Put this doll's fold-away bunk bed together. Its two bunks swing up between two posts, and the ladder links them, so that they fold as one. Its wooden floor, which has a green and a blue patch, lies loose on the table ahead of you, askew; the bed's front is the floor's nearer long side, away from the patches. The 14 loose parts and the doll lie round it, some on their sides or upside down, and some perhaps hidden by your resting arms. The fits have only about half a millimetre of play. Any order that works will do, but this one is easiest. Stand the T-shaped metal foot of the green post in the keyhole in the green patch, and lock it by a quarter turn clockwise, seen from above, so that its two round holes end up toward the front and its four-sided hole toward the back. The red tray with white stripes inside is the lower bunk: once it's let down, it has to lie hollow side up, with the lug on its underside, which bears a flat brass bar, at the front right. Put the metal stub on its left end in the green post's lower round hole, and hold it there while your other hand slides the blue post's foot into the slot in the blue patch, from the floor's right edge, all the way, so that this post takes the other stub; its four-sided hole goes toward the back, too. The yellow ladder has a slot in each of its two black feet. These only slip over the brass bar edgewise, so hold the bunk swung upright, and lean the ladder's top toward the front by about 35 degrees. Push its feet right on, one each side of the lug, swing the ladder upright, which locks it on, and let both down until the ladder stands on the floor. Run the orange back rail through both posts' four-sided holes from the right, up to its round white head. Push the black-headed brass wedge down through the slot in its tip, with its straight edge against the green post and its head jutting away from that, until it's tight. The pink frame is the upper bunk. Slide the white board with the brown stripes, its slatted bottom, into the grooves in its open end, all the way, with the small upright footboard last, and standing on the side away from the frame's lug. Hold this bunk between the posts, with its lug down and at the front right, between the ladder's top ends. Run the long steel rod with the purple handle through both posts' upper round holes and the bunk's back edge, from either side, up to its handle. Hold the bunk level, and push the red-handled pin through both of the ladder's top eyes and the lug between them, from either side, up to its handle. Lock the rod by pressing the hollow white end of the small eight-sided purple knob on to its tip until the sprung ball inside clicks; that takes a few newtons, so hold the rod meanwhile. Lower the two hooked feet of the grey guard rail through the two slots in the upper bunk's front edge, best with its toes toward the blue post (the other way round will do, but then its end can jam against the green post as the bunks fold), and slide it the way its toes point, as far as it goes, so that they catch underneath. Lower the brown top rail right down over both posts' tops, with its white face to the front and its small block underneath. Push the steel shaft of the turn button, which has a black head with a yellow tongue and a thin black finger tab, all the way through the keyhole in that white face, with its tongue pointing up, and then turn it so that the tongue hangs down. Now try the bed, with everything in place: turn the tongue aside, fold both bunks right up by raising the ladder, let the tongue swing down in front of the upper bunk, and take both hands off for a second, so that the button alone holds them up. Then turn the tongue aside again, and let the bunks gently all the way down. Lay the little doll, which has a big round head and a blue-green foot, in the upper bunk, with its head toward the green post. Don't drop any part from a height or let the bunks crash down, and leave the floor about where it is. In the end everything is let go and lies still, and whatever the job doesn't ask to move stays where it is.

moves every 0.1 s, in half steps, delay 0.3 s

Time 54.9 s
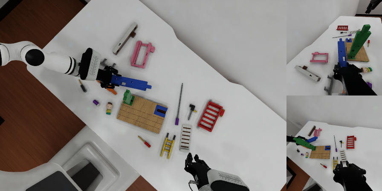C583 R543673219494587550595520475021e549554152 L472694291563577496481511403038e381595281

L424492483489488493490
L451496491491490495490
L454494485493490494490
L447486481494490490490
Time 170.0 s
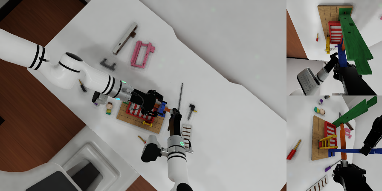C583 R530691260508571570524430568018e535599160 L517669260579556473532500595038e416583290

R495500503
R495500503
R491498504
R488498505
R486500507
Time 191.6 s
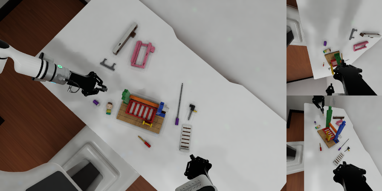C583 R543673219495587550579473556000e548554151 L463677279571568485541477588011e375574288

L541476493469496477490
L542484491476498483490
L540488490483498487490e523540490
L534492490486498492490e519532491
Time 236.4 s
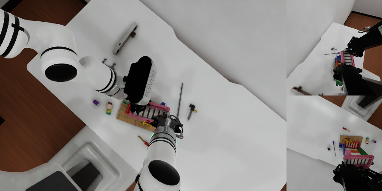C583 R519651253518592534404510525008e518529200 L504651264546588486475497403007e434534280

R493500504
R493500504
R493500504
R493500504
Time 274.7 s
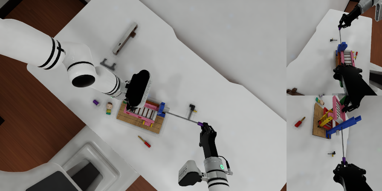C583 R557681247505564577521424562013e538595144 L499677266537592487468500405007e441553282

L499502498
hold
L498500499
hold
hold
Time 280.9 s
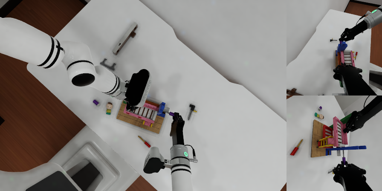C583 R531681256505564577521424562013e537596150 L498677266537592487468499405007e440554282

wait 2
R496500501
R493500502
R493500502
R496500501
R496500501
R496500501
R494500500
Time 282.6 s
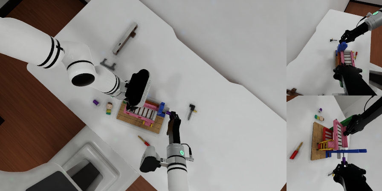C583 R527681257505564577521424562013e537597151 L498677266537592487468499405007e440554282

R500500500
hold
hold
hold
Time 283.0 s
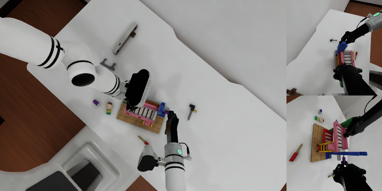C583 R526681258505564577521424562013e537597152 L498677266537592487468499405007e440554282

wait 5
R498500501
R493500502
R488500505
R486500505
R486500505
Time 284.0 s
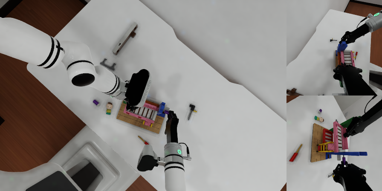C583 R526681258505564577521424562013e537597152 L498677266537592487468499405007e440554282

R487500503
R493500502
R496500501
hold
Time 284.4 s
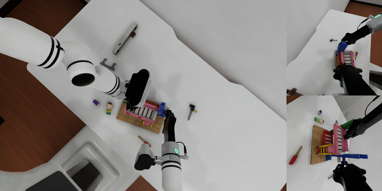C583 R523681258505564577521424562013e536598153 L498677266537592487468500405007e440554282

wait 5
R498500501500500500514
R498500501500500500507
hold
hold
hold
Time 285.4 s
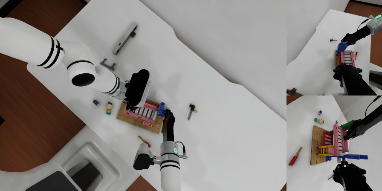C583 R523681259505564577521424562017e536598153 L498677266537592487468499405007e440554282

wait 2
R501486482500500500505
R499472465500500500505
R496474445493502504500
R494478432485506508500
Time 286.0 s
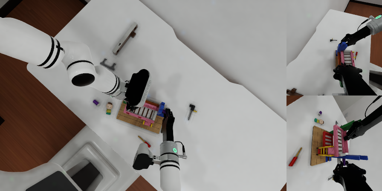C583 R522680258505564577521424562020e537597153 L498677266537592487468499405007e440554282

R499484456490504506500
R496506470485506508500
R487526463475510514500
R480526468473510515500
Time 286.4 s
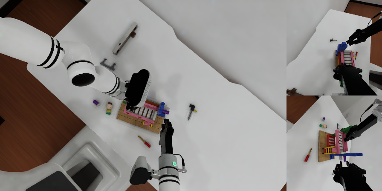C583 R520676248504568573525429565024e541590149 L498677266537592487468499405007e440554282

R485526471471512515500e517452573
R483526471471512515500e511452580
R486522475472510511500
R485524473470512511500
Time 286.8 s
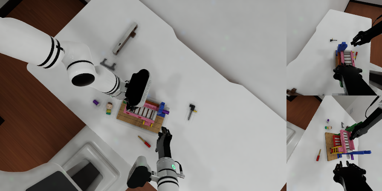C583 R517681239501581559537445575024e544583157 L498677266537592487468499405007e440554282

R480526474470512512500
R480526474472512511500
R482526476473514509500
R476530473470516511500
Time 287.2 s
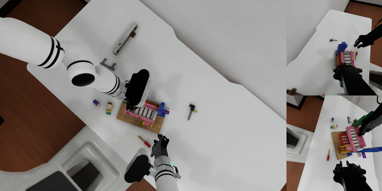C583 R514688232497592539549467581024e544574173 L498677266537592487468499405007e440554282

R478530475471516509500
R484516489484508504500
R486516498493504502500
R490526491491506504500
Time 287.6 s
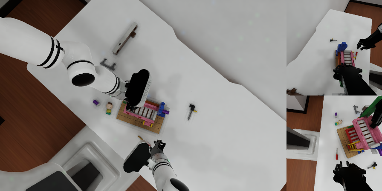C583 R510694224493598518560490579024e539569187 L498677266537592487468499405007e440554282

R490528491491506504500e475510531
R491522495493504502500e479510523
R492512498
R496510501
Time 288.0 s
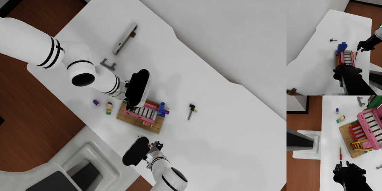C583 R508699222491599510564498577024e534569195 L498677266537592487468499405007e440554282

R499514502
R498516499
R496516499
R496516501
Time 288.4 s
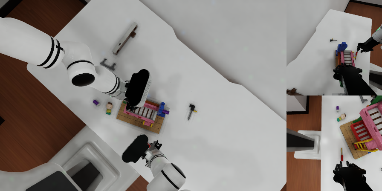C583 R507701222491599508564499576024e532571197 L498677266537592487468499405007e440554282

R498510499
R499504498
hold
hold
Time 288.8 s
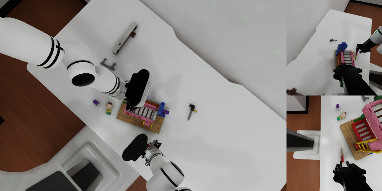C583 R507704222491599508564499576024e531573198 L498677266537592487468499405007e440554282

hold
R498512499498502499500
R498522501
R496516499
R496512499
R498514501
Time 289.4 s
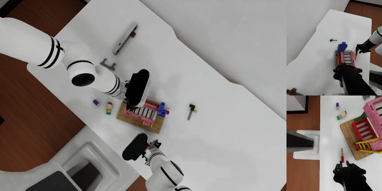C583 R507706222491599508565500576024e530575198 L498677266537592487468499405007e440554282

R496516501
R496516499500502500495
R496516499500502500495
R498510499
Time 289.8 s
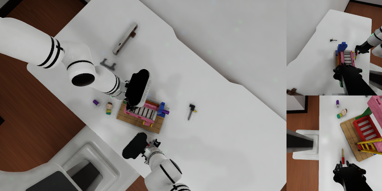C583 R506709222491599507565500576024e529578198 L498677266537592487468499405007e440554282

R498504499
R499504502
R499504502500500500495
R498502499500500500495
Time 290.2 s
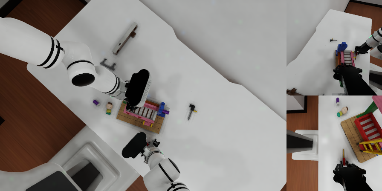C583 R506711222492599508566500575019e528580198 L498677266537592487468499405007e440554282

R499502502502500501483
R499504502500500500485
R500502500500500500491
R500502500500502500491
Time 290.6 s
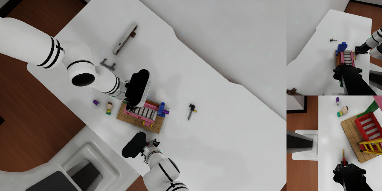C583 R506712222492599508566500575013e528581197 L498677266537592487468499405007e440554282

R500502500500500500491
hold
hold
hold
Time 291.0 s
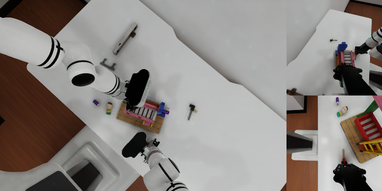C583 R506712223492599508566500575010e528581197 L498677266537592487468499405007e440554282

R500480500
R500460500
R511434507504494499491
R519418513507492498491
R538434527516484496491
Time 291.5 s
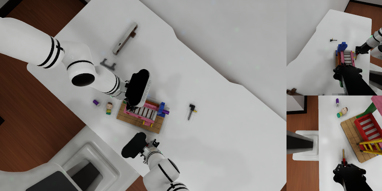C583 R505710222491599507566500575010e529578198 L498677266537592487468499405007e440554282

R550456538524476496491
R555470534524476494491
R556474532523478492491
R551476533523478492491
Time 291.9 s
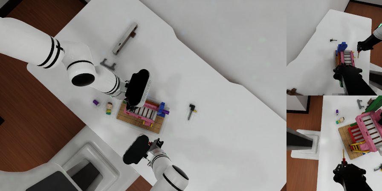C583 R510697226491599515559493581010e534567196 L498677266537592487468499405007e440554282

R547478527521480493491
R535484518514488495491
R528486518512492495491
R521486520512490495491
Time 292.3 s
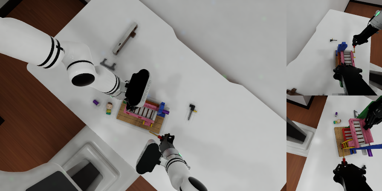C583 R520691233493595530542476587010e540565187 L498677266537592487468499405007e440554282

R522488516510492494491
R519490515509494496491
R512492509507496498491
R502496507
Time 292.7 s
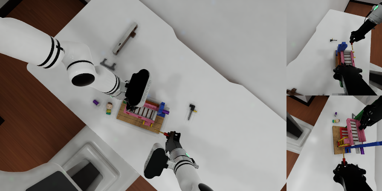C583 R526689236494593537534467588010e543565181 L498677266537592487468499405007e440554282

R492496508502498499491
R485498508
R486500507
R488498507
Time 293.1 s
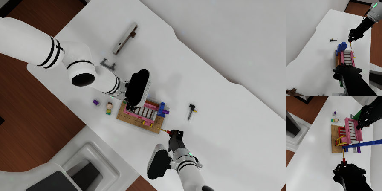C583 R528687238495591540531463588010e544566179 L498677266537592487468499405007e440554282

R492498506
R496498505
R497498503
hold
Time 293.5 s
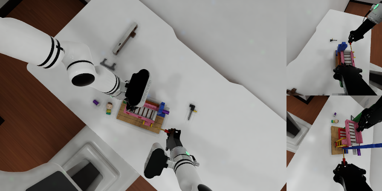C583 R525687239494591541531463588010e544567178 L498677266537592487468499405007e440554282

hold
hold
hold
hold
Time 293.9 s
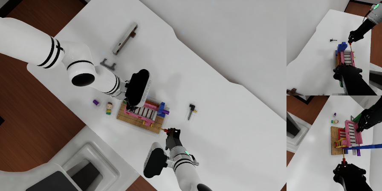C583 R525687240494591541531463588010e544567179 L498677266537592487468499405007e440554282

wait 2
R498500499
R496500501501498498491
R493500502
R491500502
R494500500
R496500501
hold
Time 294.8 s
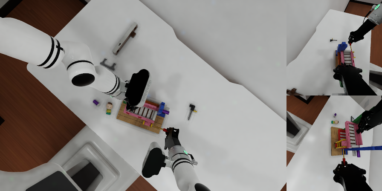C583 R524687240495591541530462588010e544567178 L498677266537592487468499405007e440554282

hold
hold
hold
hold
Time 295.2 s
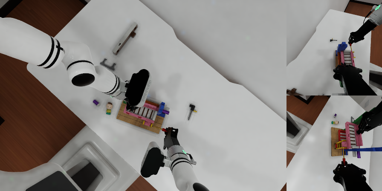C583 R523687240495591541530462588010e544568179 L498677266537592487468499405007e440554282

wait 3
R500500500501500498491
hold
R497502497
R498502499
R496500501
hold
R497500503
